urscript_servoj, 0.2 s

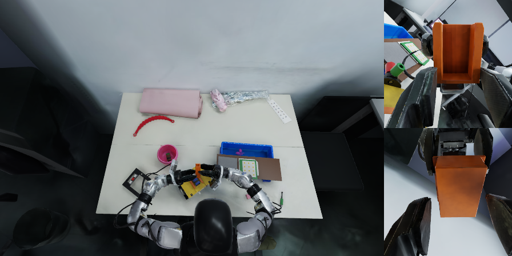R joints -50 -45 40 3 -81 -30 -39, 279 31 237, 11 98 14, -68 -3 74, 55. L joints -26 59 -23 -3 -93 29 -52, 258 58 221, 22 -97 14, -68 -5 73, 43. Camera 15 51 1146, 47 3 -88, 4 -100 -1
servoj([-0.8746, -0.7875, 0.7068, 0.0579, -1.4215, -0.5161, -0.6729]) # right
rq_move(80) # right
servoj([-0.4559, 1.0227, -0.3942, -0.0505, -1.6303, 0.5083, -0.9022]) # left
rq_move(118) # left

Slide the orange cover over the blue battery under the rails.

servoj([-0.8824, -0.7872, 0.7138, 0.0521, -1.4243, -0.5110, -0.6769]) # right
rq_move(255) # left
